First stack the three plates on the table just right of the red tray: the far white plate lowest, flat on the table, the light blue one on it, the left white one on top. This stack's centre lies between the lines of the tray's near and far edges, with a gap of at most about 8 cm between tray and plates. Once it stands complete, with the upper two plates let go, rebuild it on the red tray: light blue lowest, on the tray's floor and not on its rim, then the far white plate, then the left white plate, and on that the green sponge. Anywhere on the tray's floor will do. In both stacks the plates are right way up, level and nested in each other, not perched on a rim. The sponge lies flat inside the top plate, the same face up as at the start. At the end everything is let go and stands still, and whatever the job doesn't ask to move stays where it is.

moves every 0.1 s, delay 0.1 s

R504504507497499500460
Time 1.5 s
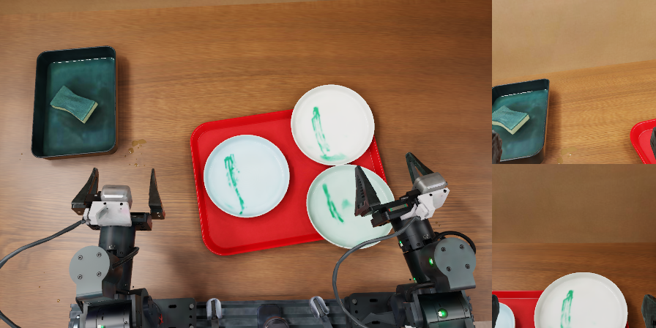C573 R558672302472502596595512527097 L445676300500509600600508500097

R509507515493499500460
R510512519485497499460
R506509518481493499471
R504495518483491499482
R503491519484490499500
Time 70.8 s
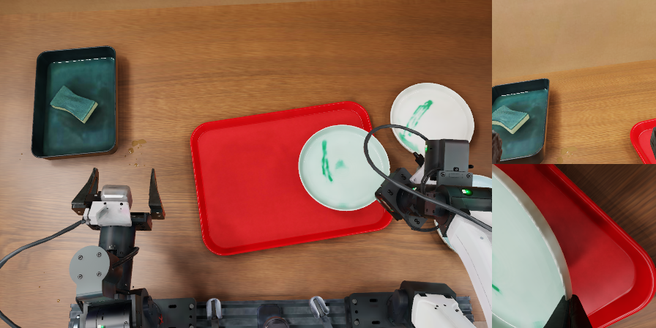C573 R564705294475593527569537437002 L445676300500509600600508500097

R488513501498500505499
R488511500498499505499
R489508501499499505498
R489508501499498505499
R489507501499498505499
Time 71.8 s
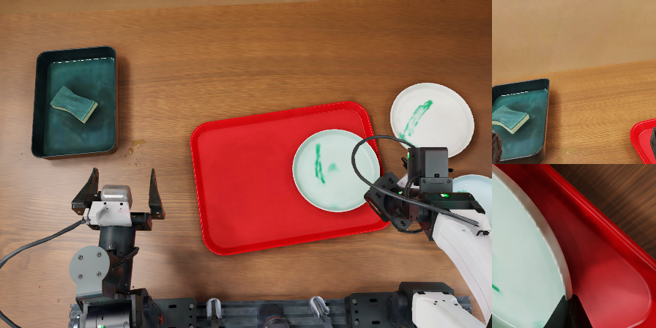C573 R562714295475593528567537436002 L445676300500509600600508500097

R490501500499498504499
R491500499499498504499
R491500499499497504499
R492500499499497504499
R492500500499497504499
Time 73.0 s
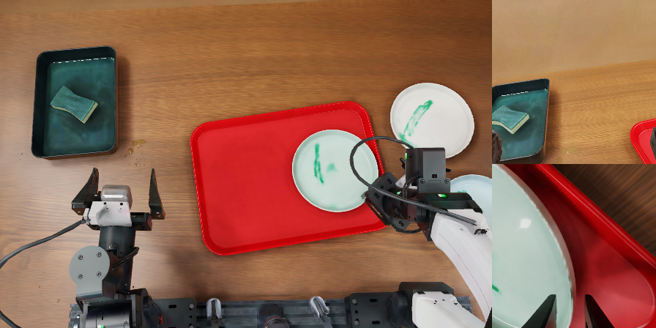C573 R561715295475593527567537436020 L445676300500509600600508500097

R492499500500498504500
R493488506503498504500
R493477513506498504500
R493467512506498504500
R493459512506498504500
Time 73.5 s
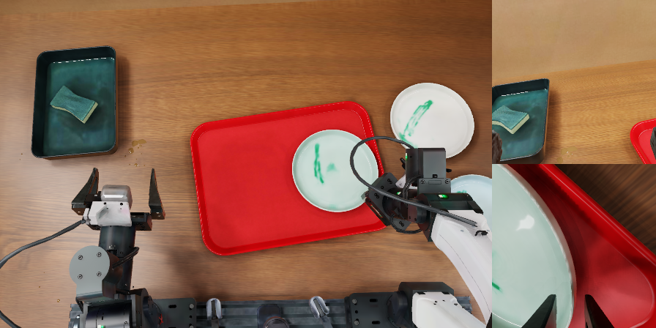C573 R561713295475593528567537436020 L445676300500509600600508500097

R495445510506501504500
R498433508505503504500
R512443514506506504500
R525460520506507503500
R530477516502506503500
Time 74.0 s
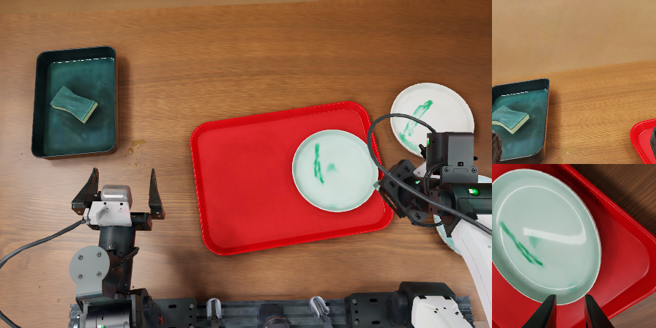C573 R564695296476592532563539433020 L445676300500509600600508500097

R531487515501504503500
R532492517501502503500
R534495517501502503500
R522494514502499503500
R523494514503499503500
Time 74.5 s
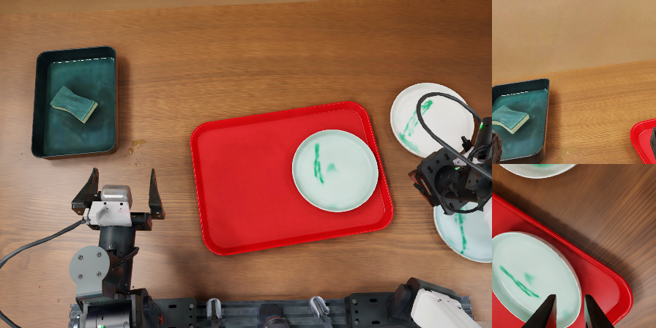C573 R580695300480593531553536424020 L445676300500509600600508500097

R527494516504501504500
R535496519503503504500
R523495516504501503500
R524492519505500503500
R530489521505502502500
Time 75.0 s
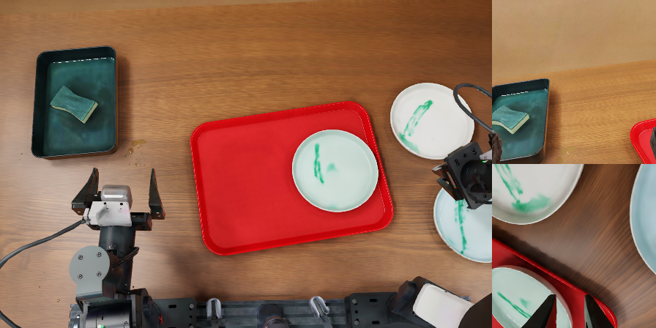C573 R592697303481594530548535419020 L445676300500509600600508500097

R538490523505504502500
R526491518505502502500
R526494519505502502500
R530496522505502502500
R537499524505504502500
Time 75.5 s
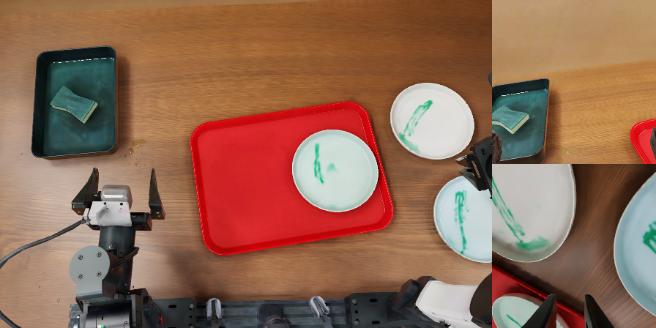C573 R605697308483594531541535416020 L445676300500509600600508500097

R527498519505502502500
R514505518505501502500
R506510519506499502500
R502514518505499503500
R497516512503500505500
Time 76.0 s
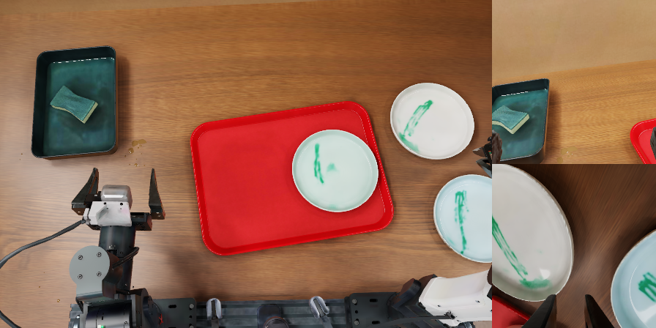C573 R615700314487593535539537416020 L445676300500509600600508500097

R494515508501500505500
R492513507501500505500
R492511507501500505500
R491510506501499505500
R491511506501499505500
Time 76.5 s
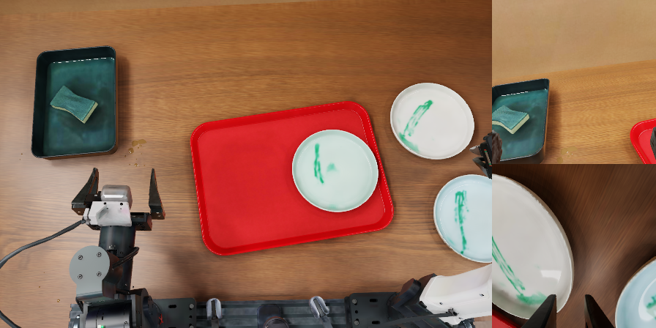C573 R616705316487593536537538415020 L445676300500509600600508500097

R490511506501499505500
R490511505501499505500
R491507504501499505500
R492504504501499504500
R493503505501499504500
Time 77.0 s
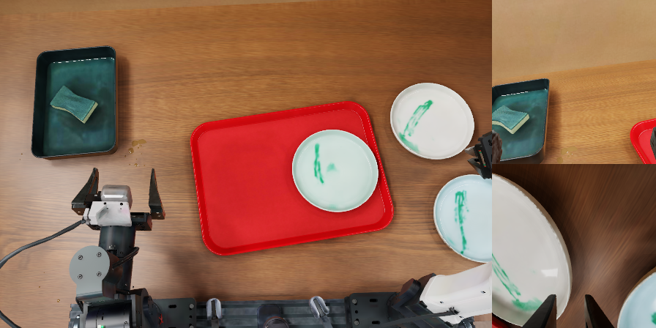C573 R615708316487593536537538415020 L445676300500509600600508500097

R493503504501499504500
R493503504501499504500
R493502504501499504500
R493502504501498504500
R494502504501498504500
R492510505501498504500
R491516507502499504500
R490515506501499504500
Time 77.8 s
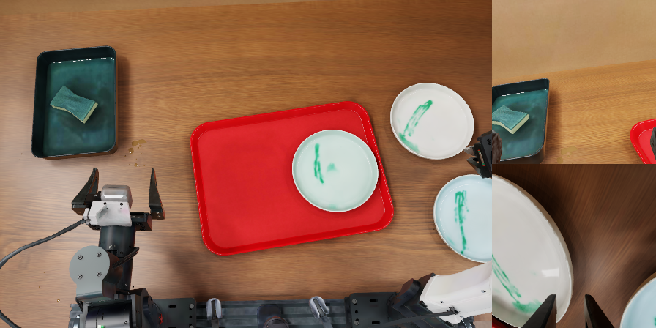C573 R615709317487592536537538415020 L445676300500509600600508500097

R489514504500499505500
R491512505501499504500
R491513505501499504500
R490512504500499505500
R491511504500499504500
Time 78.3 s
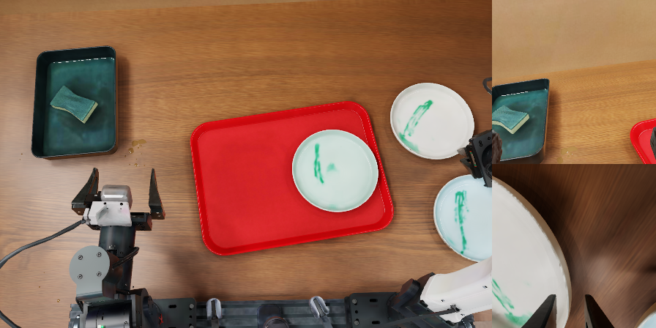C573 R614714318487592537537539416020 L445676300500509600600508500097

R492511504500499504500
R492512504500499504500
R492511503500499504500
R492508503500499504500
R493504502500499504500
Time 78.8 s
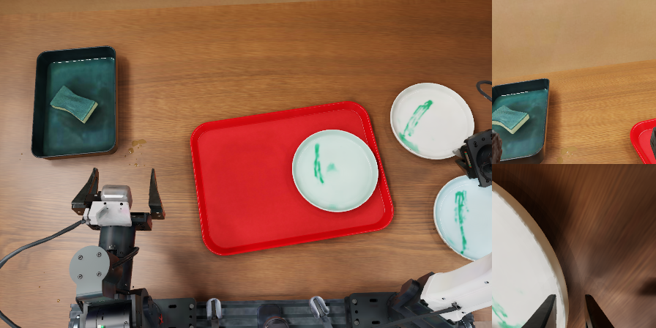C573 R613717319487592536537539415020 L445676300500509600600508500097

R494503503501499503500
R494503503501499503500
R494503502501499503500
R494503502500499503500
R494502503501498503500
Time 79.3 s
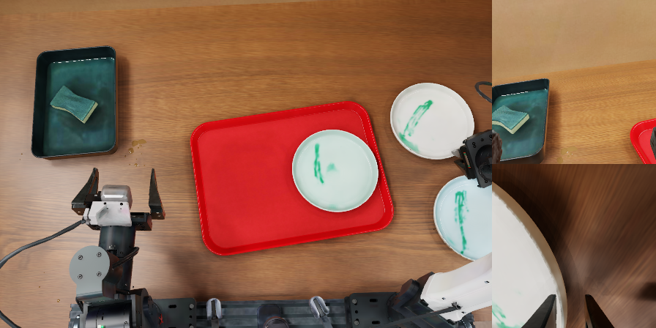C573 R613718319486592536537539415020 L445676300500509600600508500097

R494502503501498503500
R494503503501498503500
R494505503501499503500
R494505503501499503500
R494505502500499504500
R493504502500498504500
R494504503500498504500
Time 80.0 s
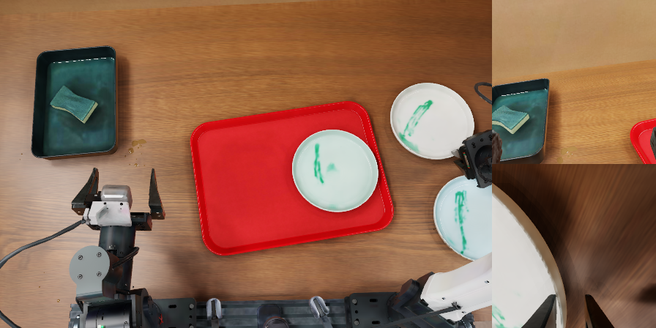C573 R613718319487592536537539415020 L445676300500509600600508500097

R494503503500499503500
R494502503501499503500
R494501503501499503500
R494501503501499503500
R495501503501499503500
R495501503501498503479
R495501503501498503479
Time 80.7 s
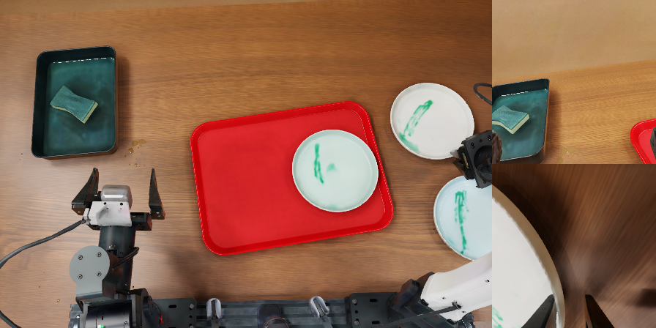C573 R613719319486592536537539415012 L445676300500509600600508500097

R495501503501499503495
R494501503501499504500
R494501503501499504500
R494501503501498504500
R498488509504498502497
R503475515507498500497
R502464515507498500497
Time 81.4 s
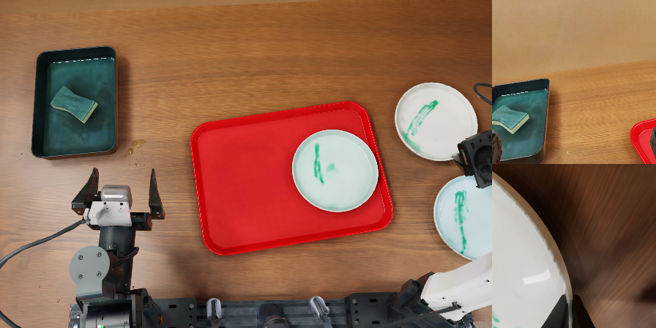C573 R613719319486593535537538415004 L445676300500509600600508500097

R502454515507498499497
R503436515508497498497
R503423515509496498497
R490427506509493498497
R477437497508492499497
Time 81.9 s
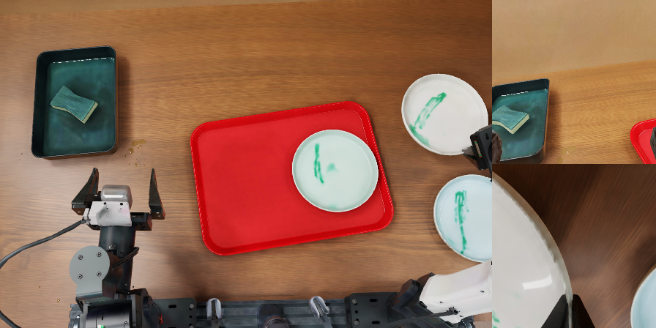C573 R612703318485593533537536414004 L445676300500509600600508500097

R468461491506492500497
R467478493506492501497
R465492488504493502497
R464499485502494504497
R462498484502494503497
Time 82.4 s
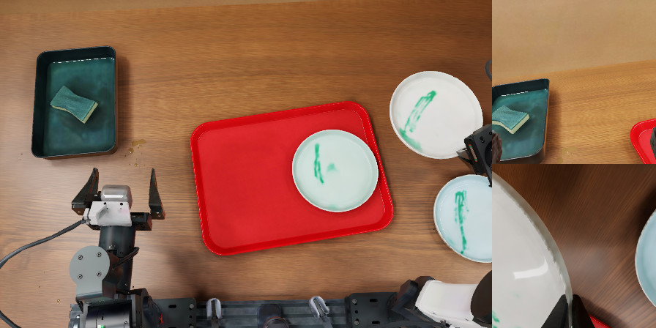C573 R601694312484593534544537418004 L445676300500509600600508500097

R461497483502495503497
R460497482502496503497
R469497487502497503497
R468496486502497503497
R465495484502497503497
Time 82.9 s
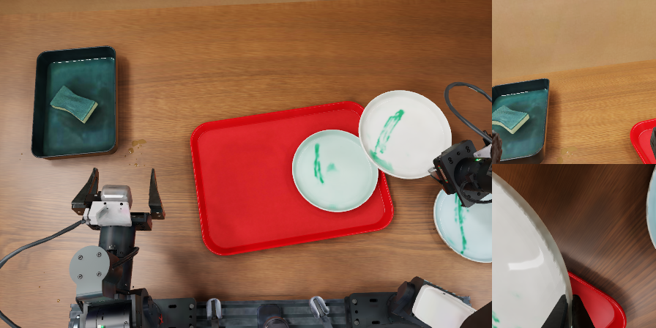C573 R588695303481593531549537421004 L445676300500509600600508500097

R459494481502497503497
R470493487502498504497
R470498486501499504497
R466502485501498504497
R460503482501497504497
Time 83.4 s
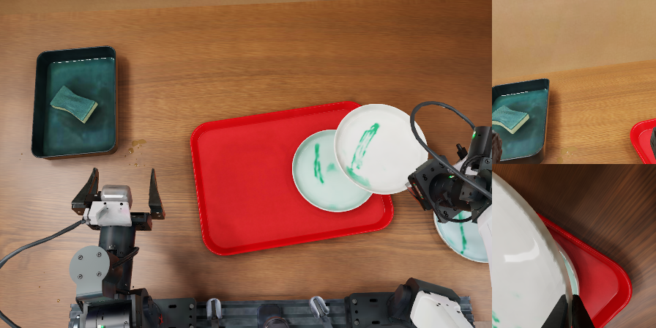C573 R575695296480593531554537424004 L445676300500509600600508500097

R472500489501499503497
R480508496501501503497
R485514501501502503497
R485517499500501503497
R487514500500501503497
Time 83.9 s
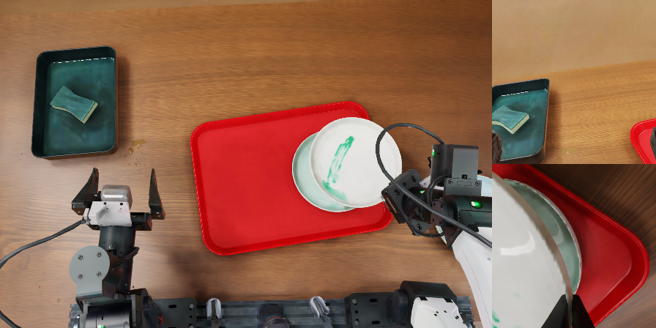C573 R565700292478592531556538426004 L445676300500509600600508500097

R489511500
R491509501
R492508501
R492507502
R493507501
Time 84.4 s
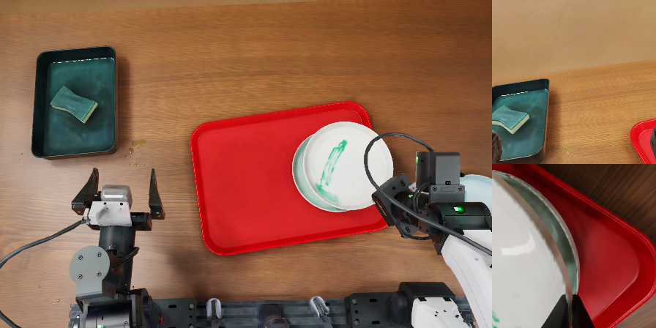C573 R563705292478592532555539426004 L445676300500509600600508500097

R493507501
R493507501
R493504501
R494501501
R495498502
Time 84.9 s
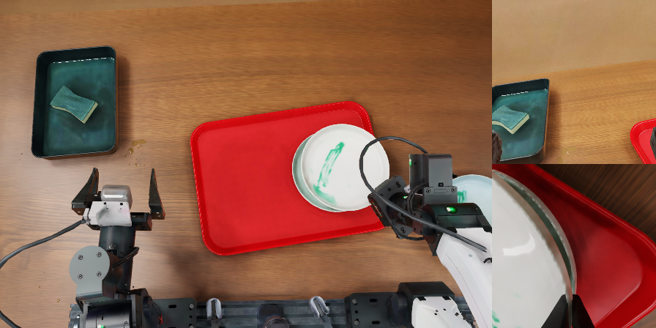C573 R562709292478592532555538425004 L445676300500509600600508500097

R495498502
R495498502
R495498502
R495498502
R495498502
R495497502
R496497502
R496497502
R494502502499501500497
R492505501497502499497
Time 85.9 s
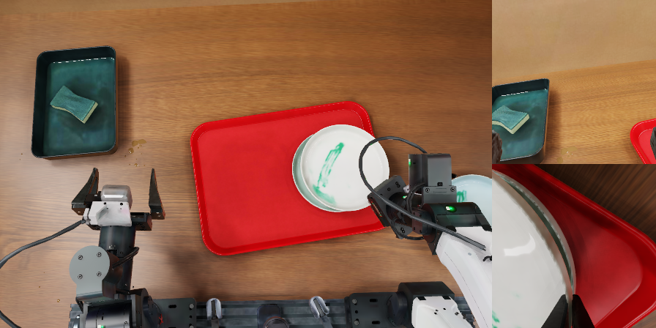C573 R562709292478593531555538425004 L445676300500509600600508500097

R495506500497503499497
R498506501497504498497
R499506502498504497497
R498507500497504496497
R500504500498504497497
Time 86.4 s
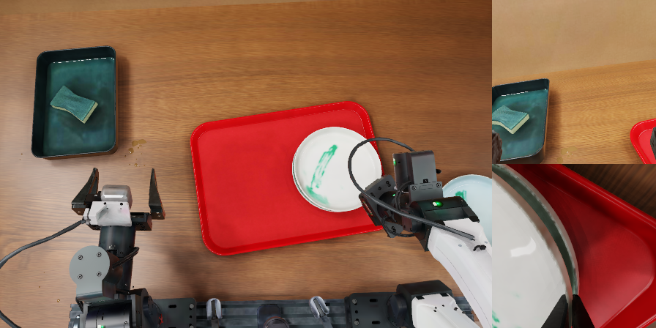C573 R559712292480594527554534423004 L445676300500509600600508500097

R500505501498504497497
R500506502499504497497
R499505501499503498497
R501503500499502498497
R502502499
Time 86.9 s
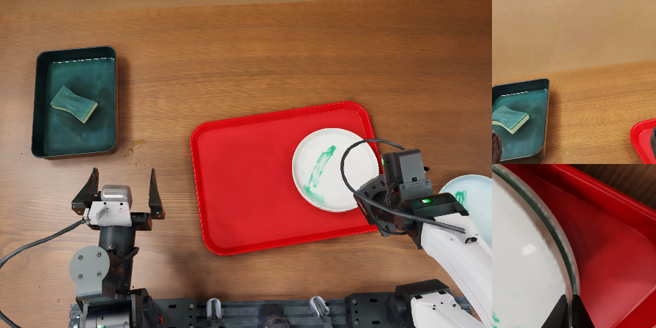C573 R558714292483595526553531421004 L445676300500509600600508500097

R502501499
hold
hold
hold
R501501500500501499518
R501501500500501499518
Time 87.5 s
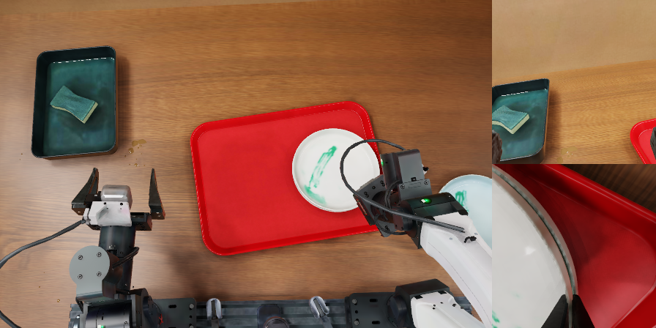C573 R558714292484595526552530420006 L445676300500509600600508500097

R501500500500500500512
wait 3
R500490506503500500500
R498479512506500501500
R498468511506500501500
R498460511506500501500
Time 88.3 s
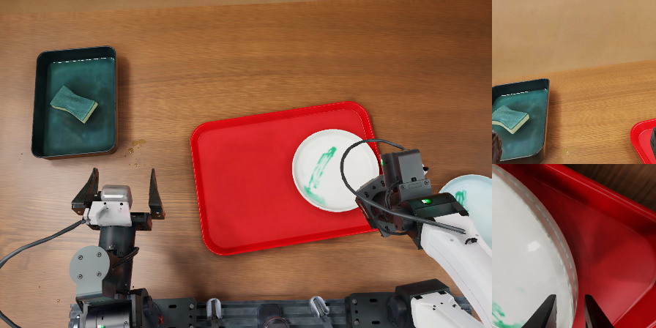C573 R558712292484595526552531420020 L445676300500509600600508500097

R503447506506498501500
R507436503506496501500
R519448501507493501500
R528466499506491501500
R534484491503489500500
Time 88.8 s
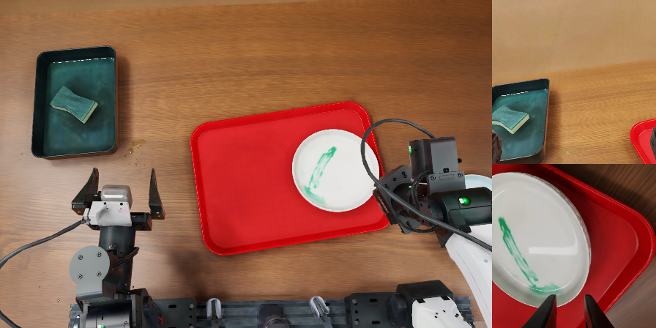C573 R563694291485595528552532421020 L445676300500509600600508500097

R521488495503488500500
R520490496505487501500
R526492494505487501500
R533495491504487501500
R524495495504486501500
